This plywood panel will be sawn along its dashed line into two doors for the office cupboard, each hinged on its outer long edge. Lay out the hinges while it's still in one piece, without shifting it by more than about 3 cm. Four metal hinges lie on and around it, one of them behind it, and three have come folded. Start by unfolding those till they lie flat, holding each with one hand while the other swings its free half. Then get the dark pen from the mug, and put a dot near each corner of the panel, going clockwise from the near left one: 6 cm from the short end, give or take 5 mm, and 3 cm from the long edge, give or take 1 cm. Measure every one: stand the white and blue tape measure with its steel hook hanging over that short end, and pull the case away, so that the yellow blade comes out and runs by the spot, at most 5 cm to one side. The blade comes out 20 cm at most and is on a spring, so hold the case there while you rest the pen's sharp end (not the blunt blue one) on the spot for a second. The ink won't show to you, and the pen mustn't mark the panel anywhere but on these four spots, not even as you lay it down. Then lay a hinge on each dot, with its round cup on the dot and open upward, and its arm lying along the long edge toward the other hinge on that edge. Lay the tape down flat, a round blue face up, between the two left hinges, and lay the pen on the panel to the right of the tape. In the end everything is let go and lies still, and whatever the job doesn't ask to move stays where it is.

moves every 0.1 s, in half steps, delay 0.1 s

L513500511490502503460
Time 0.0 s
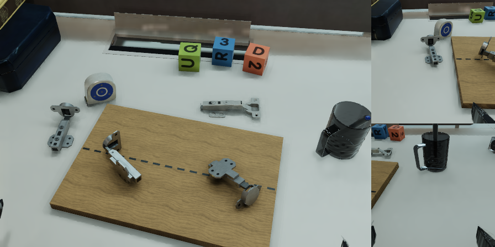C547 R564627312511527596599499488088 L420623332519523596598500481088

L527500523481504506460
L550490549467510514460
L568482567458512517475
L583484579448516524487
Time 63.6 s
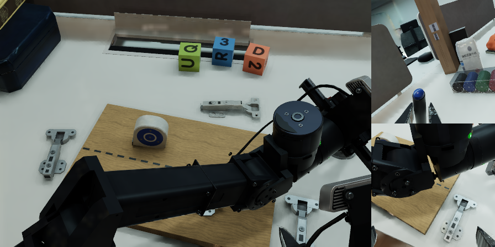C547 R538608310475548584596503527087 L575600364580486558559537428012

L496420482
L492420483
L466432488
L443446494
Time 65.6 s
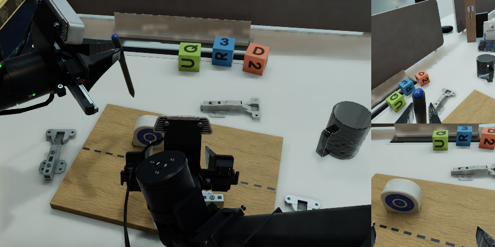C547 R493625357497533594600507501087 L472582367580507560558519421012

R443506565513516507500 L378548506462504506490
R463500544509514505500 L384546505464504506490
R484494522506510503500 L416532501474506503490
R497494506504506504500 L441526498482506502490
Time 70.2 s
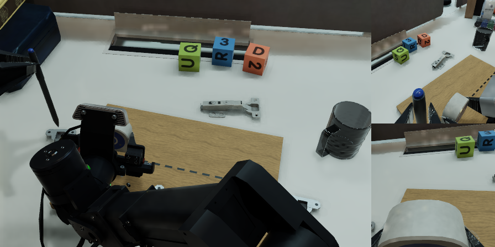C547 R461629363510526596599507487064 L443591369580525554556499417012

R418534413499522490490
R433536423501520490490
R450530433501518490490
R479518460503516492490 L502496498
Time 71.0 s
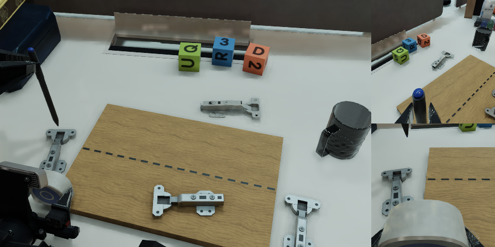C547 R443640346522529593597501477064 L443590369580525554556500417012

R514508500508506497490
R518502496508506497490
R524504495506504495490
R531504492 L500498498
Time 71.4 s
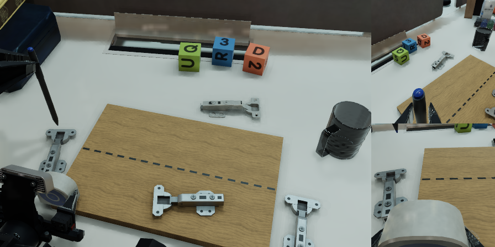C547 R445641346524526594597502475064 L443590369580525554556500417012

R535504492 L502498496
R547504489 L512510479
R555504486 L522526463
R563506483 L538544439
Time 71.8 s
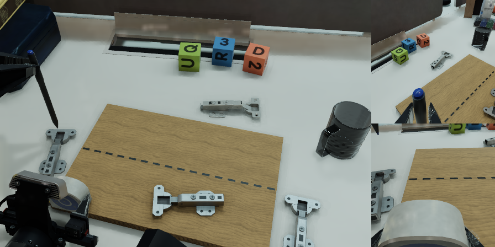C547 R452641343523526594597502476064 L445592365580525554556501417012

R571506484 L546554426500498498490
R571506484 L548554426
R569506486 L543550435500496498490
R557506488 L530538458498494498490
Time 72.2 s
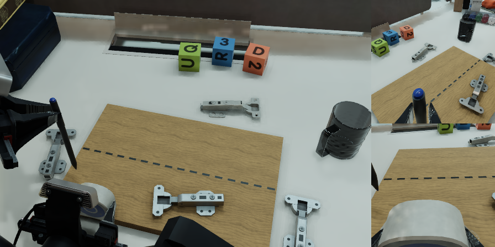C547 R463641340522526594597503476064 L454603350581526553555500416012

R547504491 L516528480496496498490
R534506494499502494490 L504514498
R522506498499502494490 L502506500
R514506498499502494490
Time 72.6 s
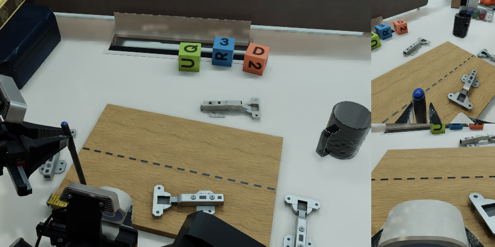C547 R468641339522526594597504476064 L456606347580526553556499417012

R514506498499504494490
R514506498499504494490
R514506498499502492490
R512506499499502492490
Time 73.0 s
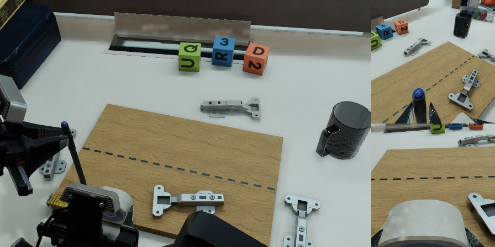C547 R468641338522526594597504476064 L456606347580526554556498417012

R512506499499502494490
R510506499499502494490
R508504501
R506504501
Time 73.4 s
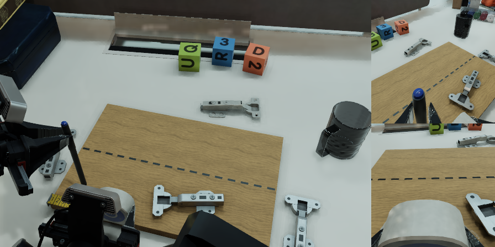C547 R469641338523525594597502476064 L456606347580526554556498417012

R506504501
R504504500
R502504500
hold
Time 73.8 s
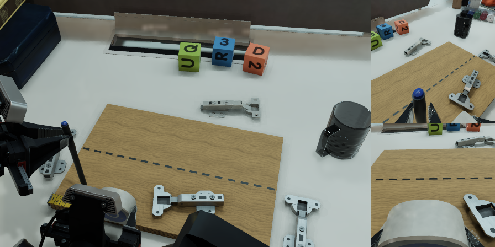C547 R470641338524525594597501475064 L456606347580526554556498417012

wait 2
L500508500
L500518500
L500514500
L500510502
L500510502
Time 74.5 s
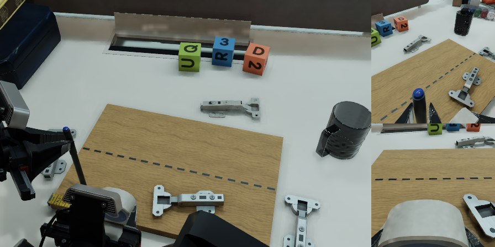C547 R470641338524525594597501475064 L456609347580526554556498417012

L500514500
L502510500
L500508500
L500508500
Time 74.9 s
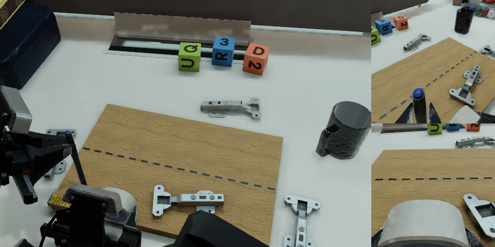C547 R470641338524525594597501475064 L456611347580526554556498417012

L500508498498500500490
L500508498
L500508498
L500508498
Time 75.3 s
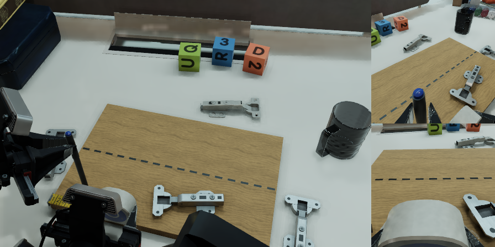C547 R470641338524525594597501475064 L456612347580526554556499417012

L500508498
L500508498
L498508498
L498508498
L500506498
L500506498
L500506498
L500506498
L500506498
L500506498
L500506498
L500506498
L500506498
L500496498
L500484496502500500490
L500470498
R498502500 L500454502
R486500504 L494436519508502497490
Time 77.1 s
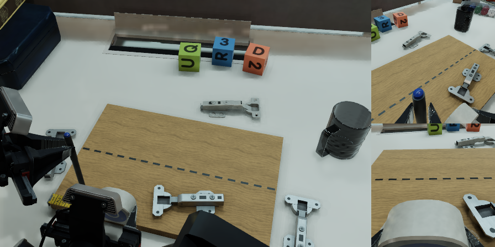C547 R470641338524525594597501475064 L456611347579529554558496418012

R475500507 L488426534508504497490
R451498511 L467420566510506497490
R435498515 L455418585512508499490
R423498515499496506490 L445418601514512498490
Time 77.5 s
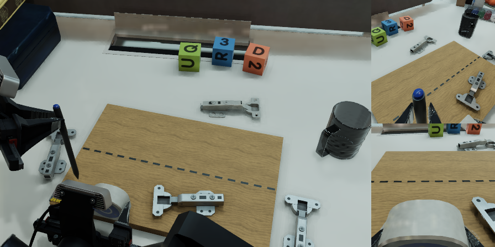C547 R465641341526524594596499473064 L451602355579530553557493418012

R421498513499496506490 L445416603516518498490
R425498512499496506490 L447422599516524498490
R426496508498496504490 L450424590514528498490
R442492502496496504490 L465440562514524498490
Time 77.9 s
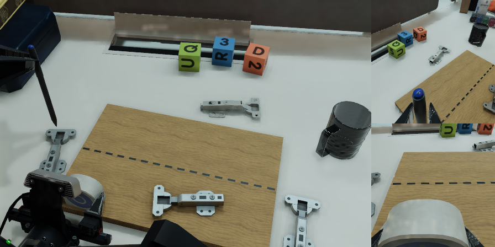C547 R452641346527524593596499472064 L438590378584529545549493413012

R457488497496496504490 L478454537514518498490
R473472513499496506490 L492464517514512498490
R483456530501496508490 L497468508514508498490
R498444569503496508490 L500470502514506498490
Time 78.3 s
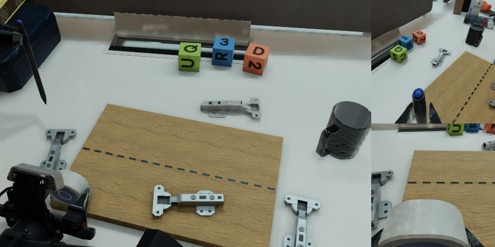C547 R449641347526526593596497474064 L435588383587529540543493410012

R511434601507498509490 L502470502516504498490
R520436629509500511490 L502470502516504498490
R518446629509500511490 L502472504516504498490
R511472621509498509490 L502470502516504498490
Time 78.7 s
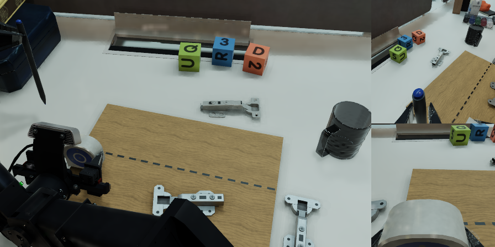C547 R455635371527527592596497473064 L435587383587529539543493410012

R507496614507496507490 L500474502514504498490
R495494581507494507490 L500482500508502501490
R492482557507494509490 L500490500
R487478526507494507490
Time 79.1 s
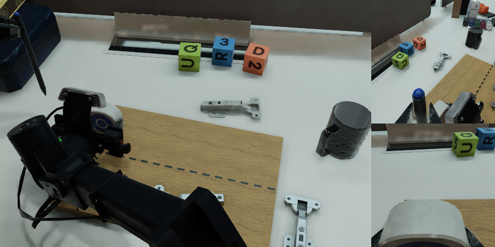C547 R459639388527527593596498473064 L435584383588526539541498409012

R483478506507496507490
R482472498507498507490
R484466498509498509490
R484466498509498509490
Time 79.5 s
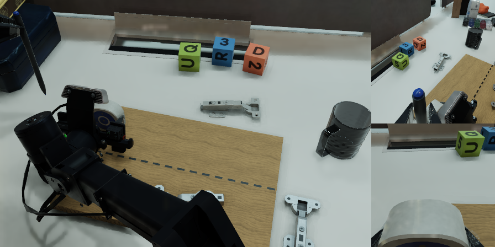C547 R459640390526527593596496474064 L435584383588526539541498409012

R483466496509498509490
R486468498507498509490
R490472499507500507490
R496478500505500506490
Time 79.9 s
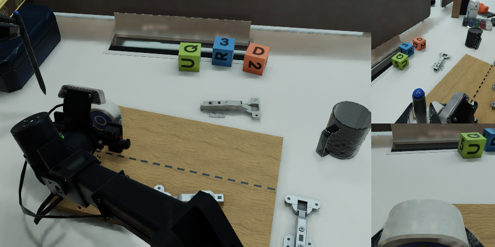C547 R457638389525526593597499475064 L435584383588526539541498409012

R500488502
hold
hold
hold
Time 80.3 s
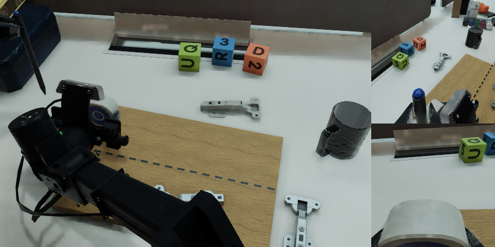C547 R457636389524525594597501475064 L435584383588527539541498409012

R500506500
R500512500504502500490
R500520500
R500528500506502499490
R504532498
R506528497
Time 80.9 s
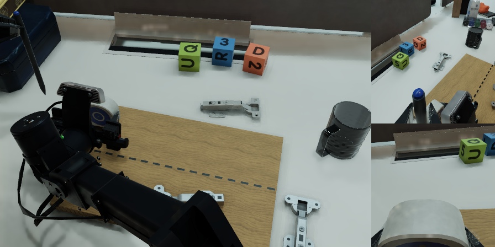C547 R457639390524522594597503474064 L435584383588527539541498409012

R513516494 L508506503
R522504496 L519510506
R537504492 L546530517
R545504489 L571546526
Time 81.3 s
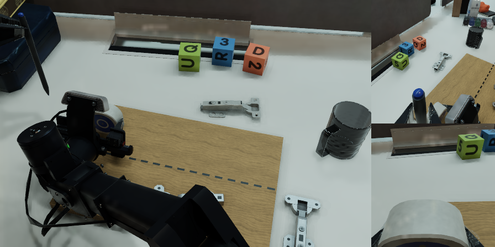C547 R460641387524522595597502475064 L439587384588527539541499409012

R557504488 L593558536502498498490
R567504489 L602566545
R561504491 L591564544
R551504492 L579554538
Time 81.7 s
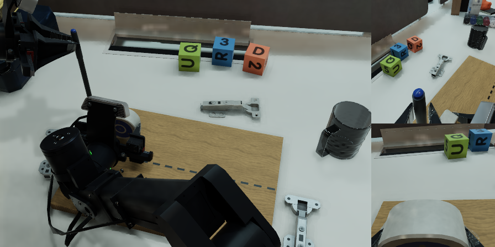C547 R470641384524522595597503475064 L459598390589527538540499408012

R544506493 L562542531
R540506494 L555540528
R526506497 L532524519
R516506500 L513508513
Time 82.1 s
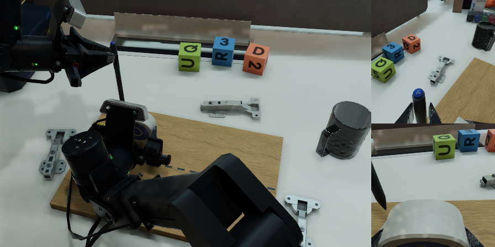C547 R476641383524521595597503475064 L470606394588527538540498409012

R510506501 L499498510
R508506501 L499500508
R508506501 L498504504
R508506501 L498502504
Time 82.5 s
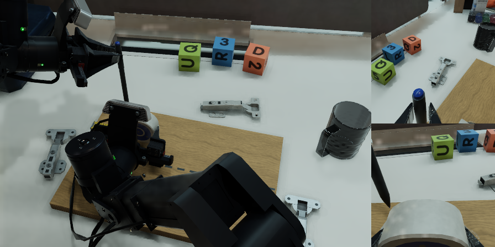C547 R477641383523521595597503475064 L470606394588527539541499409012

R506506501 L498502504
R506506501 L498504504
R506506501
R506504501
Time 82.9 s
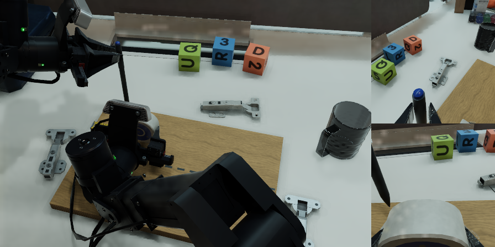C547 R477641383523521595597503475064 L470606395588526540541499409012

R504504502
R504504500
R502504500
R502504500
R502504500
R502504500
R502504500
R502504500
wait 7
L500508498
L498518498
L498518498
L500516500
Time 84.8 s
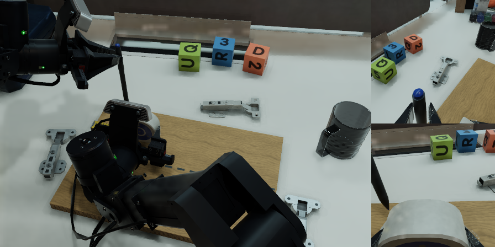C547 R477641383524521595597503475064 L469608395588526540542499409012

L500514500
L500516498
L500516498
L500512498
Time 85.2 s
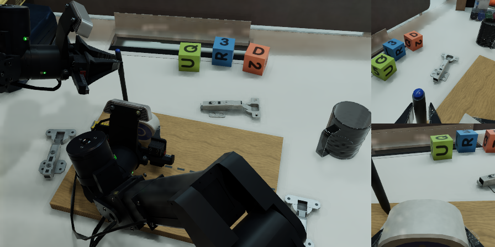C547 R477641383524521595597503475064 L469611395588526540542499409012

L500512498
L500512496496500500490
L500508498
L500508498
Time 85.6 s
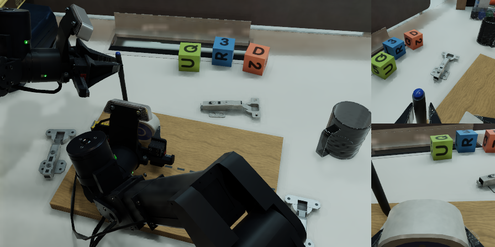C547 R477641383524521595597503475064 L469611395588526540542499409012

L500506496
L500508496
L500508496
L500506496
L500506498
L500506498
L500506496
L500506498
L500506498
L500506498
L500506498
L500506498
L502504498
L502504498
L502504498
L500504498
L500494498500500500490
L500484498
L500466498502500500490
R498498500 L502448498
R486498504 L503426510508500499490
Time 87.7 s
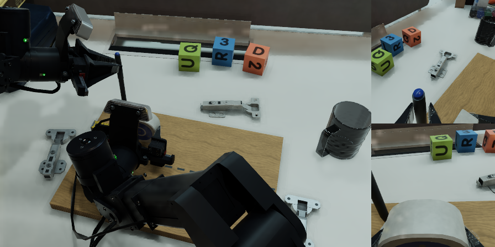C547 R477641383524521595597502475064 L469611394587530538542493409012

R475496507 L507404523514500496490
R449496510 L509394529516500496490
R427494512498492504490 L511396529516502496490
R413494514498488504490 L509424523514502498490
